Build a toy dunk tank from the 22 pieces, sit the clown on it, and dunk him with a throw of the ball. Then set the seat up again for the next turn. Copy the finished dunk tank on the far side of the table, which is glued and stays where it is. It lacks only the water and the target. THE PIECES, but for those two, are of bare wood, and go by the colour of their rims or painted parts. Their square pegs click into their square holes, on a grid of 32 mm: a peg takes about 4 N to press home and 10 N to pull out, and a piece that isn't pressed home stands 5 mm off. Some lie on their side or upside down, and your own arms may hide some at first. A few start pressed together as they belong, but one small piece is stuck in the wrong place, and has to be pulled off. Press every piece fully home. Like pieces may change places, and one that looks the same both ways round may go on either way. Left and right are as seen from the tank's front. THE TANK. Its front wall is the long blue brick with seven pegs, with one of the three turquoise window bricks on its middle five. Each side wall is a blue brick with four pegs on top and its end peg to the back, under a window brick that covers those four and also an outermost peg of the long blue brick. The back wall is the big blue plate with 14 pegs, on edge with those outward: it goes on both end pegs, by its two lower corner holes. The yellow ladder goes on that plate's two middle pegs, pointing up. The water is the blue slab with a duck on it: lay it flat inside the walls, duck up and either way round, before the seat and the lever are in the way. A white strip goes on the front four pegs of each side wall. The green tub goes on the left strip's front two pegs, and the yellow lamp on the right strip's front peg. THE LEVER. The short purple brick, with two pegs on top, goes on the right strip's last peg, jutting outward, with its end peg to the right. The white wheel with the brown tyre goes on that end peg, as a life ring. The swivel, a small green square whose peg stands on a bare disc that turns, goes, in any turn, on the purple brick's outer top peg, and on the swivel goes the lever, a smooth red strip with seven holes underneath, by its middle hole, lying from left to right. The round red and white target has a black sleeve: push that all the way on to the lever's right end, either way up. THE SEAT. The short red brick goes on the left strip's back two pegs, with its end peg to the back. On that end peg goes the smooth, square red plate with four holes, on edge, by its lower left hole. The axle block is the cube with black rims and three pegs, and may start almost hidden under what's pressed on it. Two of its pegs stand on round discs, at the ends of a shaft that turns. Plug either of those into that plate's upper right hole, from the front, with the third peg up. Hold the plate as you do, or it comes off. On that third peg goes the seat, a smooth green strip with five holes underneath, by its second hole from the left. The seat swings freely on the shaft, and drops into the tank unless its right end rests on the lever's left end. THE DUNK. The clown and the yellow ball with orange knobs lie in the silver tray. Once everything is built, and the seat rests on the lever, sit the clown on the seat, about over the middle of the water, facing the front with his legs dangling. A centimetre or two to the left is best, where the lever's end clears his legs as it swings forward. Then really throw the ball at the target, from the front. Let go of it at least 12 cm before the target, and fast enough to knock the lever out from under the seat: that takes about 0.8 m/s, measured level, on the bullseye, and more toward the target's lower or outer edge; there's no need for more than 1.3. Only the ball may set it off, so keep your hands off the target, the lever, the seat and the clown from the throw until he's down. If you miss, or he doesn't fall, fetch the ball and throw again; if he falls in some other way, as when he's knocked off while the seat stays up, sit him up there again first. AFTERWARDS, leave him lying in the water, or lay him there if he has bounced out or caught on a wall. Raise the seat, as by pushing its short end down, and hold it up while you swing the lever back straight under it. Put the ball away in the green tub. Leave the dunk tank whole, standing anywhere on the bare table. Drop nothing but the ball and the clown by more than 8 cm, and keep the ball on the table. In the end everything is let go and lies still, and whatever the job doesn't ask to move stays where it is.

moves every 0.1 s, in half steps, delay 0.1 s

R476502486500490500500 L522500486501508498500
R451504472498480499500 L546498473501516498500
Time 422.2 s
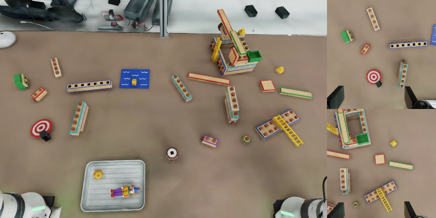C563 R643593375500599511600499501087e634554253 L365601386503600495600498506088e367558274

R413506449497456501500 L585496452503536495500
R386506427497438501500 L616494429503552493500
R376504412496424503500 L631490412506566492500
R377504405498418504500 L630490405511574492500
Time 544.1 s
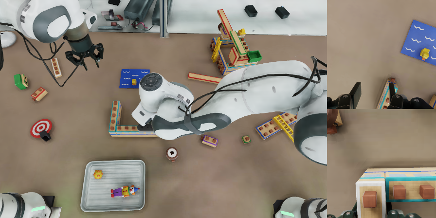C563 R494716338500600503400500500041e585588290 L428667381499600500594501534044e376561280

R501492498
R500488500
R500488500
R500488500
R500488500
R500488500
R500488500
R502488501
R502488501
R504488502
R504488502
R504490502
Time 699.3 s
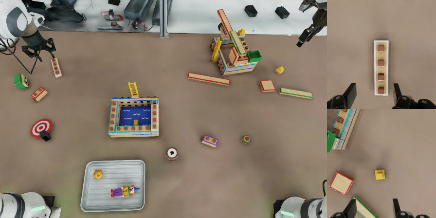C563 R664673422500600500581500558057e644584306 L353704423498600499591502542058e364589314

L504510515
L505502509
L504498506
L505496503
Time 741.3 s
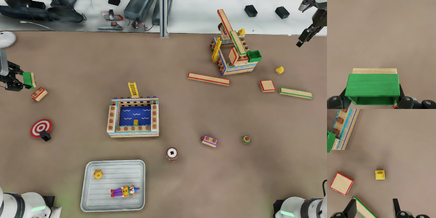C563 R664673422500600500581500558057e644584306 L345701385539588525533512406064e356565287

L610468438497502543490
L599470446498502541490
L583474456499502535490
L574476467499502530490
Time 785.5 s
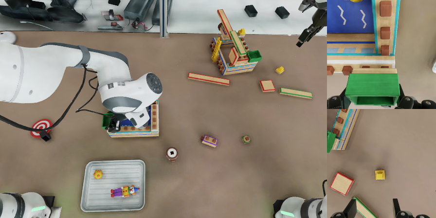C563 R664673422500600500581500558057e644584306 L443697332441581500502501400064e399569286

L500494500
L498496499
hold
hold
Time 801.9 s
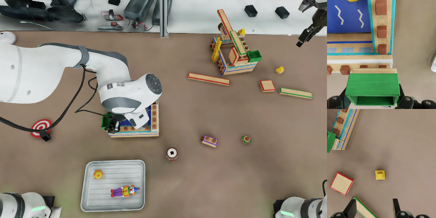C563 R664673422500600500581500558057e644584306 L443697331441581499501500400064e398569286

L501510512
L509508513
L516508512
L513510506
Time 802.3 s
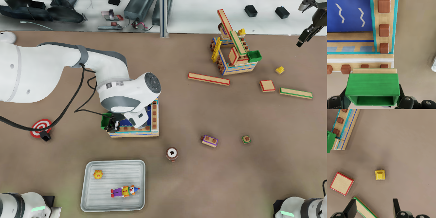C563 R664673422500600500581500558057e644584306 L442697332442581499502500400064e398569286

L510514503
L508514502
L508514502
L508514502
L508514502
L508514502
L508514502
L508512502
L507510503
L507510503
L507510503
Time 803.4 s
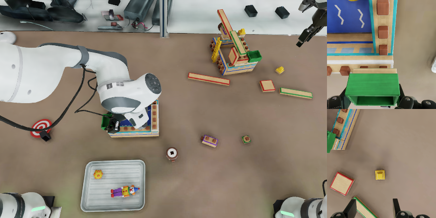C563 R664673422500600500581500558057e644584306 L443698332441581499502500400064e398569286

L507510503
L507510503
L506510505
L505510504
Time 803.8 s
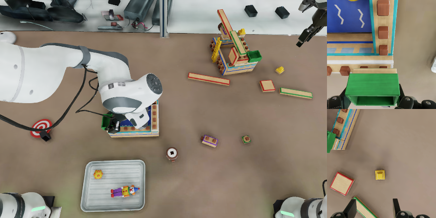C563 R664673422500600500581500558057e644584306 L443698332441581499502500400064e399570286

L505510504
L505510504
L505510504
L505496504
L504482506
L504482506
L502482505
L498484504
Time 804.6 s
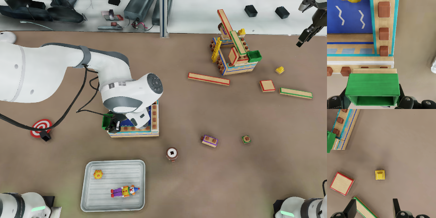C563 R664673422500600500581500558057e644584306 L443698332441581499502500400064e399570286

L498484504
L497488501
L497494501
L496498500
L497502501
L497504501
L497506501
L496506503
L496506505
L503506499
L507506495
L497506496
L486506498
L493506505
L499506511
L503506512
L504506506
L504506500
L505506494
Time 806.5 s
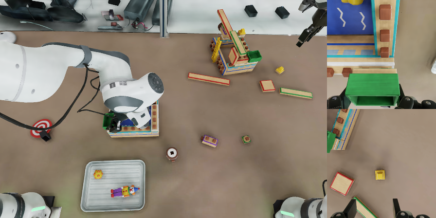C563 R664673422500600500581500558057e644584306 L444698332441581499502500400064e400570287

L502508496
L496512500
L493512501
L493512501
L493512501
L493512501
L493512501
L493512501
L493512501
L493512501
L493512501
L493512501
L493512501
L493512501
L493512501
L493512501
L496498500
L497486501499500497490
L495484502500500496490
L495482502
L495484502
L495486502
L495488502
L495492502
L495492502
L495492502
L495492502
L495492502
L493492501
L494492499
L494492495
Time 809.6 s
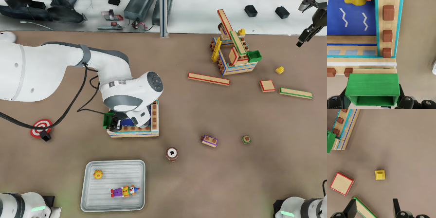C563 R664673422500600500581500558057e644584306 L444698333442581499503501400064e399570287

L495492491
L494492490
L494492490
L494492490
L494492490
L494492490
L494492490
L494492490
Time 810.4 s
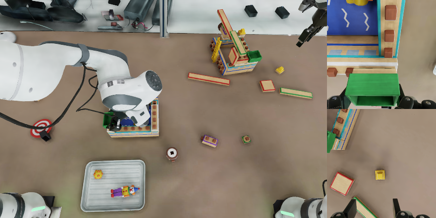C563 R664673422500600500581500558057e644584306 L444698333443582499503501400064e399570287

L495492491
L497492496
L500490500
L501490503
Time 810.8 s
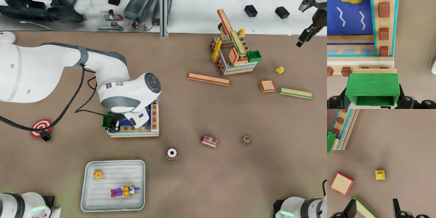C563 R664673422500600500581500558057e644584306 L443698332443582499502500400064e398569286

L501490503
L501492503
L501484503
L501476503
L501480503
L498484504
L497492501
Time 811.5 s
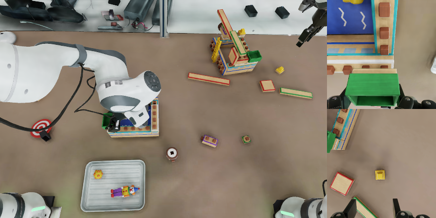C563 R664673422500600500581500558057e644584306 L444696332443582499502500400064e398568285

L497498501
hold
hold
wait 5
L503498504
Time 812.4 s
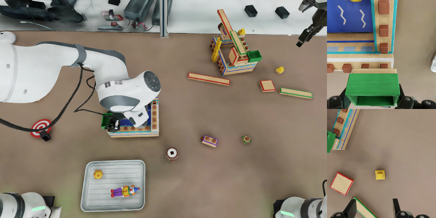C563 R664673422500600500581500558057e644584306 L443696332443582499502500400064e398568285

L503498504
L505498504
L505500504
L505500503
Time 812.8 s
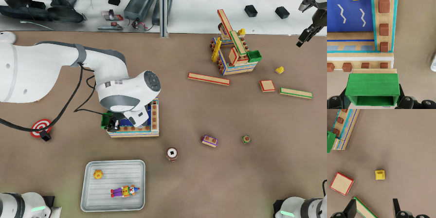C563 R664673422500600500581500558057e644584306 L443696332442582499502500400064e398568285

L504502502
L504502502
L504504502
L504508502
L504508502
L504508502
L504508502
L504508502
L504508502
L504508502
L505506503
L505506503
L505504504
L503502504
L503500504
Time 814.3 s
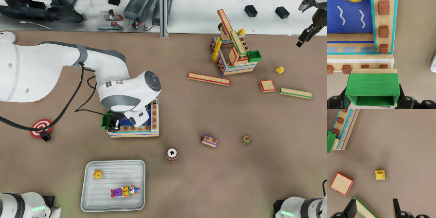C563 R664673422500600500581500558057e644584306 L443697332443582498502499400064e398569286

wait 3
L501502503
L501506503
L501510503503500504490
L501512503
L503512504
L503510504504500502490
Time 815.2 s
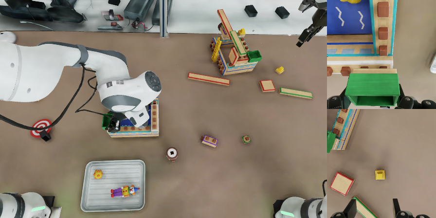C563 R664673422500600500581500558057e644584306 L443698332442582498502499400064e398569286

L500506504
L498506504
L503506508
L509506513
L507506503
L504506491
L495506497
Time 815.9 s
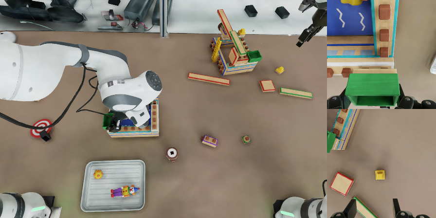C563 R664673422500600500581500558057e644584306 L444698332443582497503498400064e399570287

L489506504
L486508506
L493506510
L499506511
L506506512
L502510505
L499512502
L496512498
L496512498
L496512498
L496512498
L496512498
L496512498
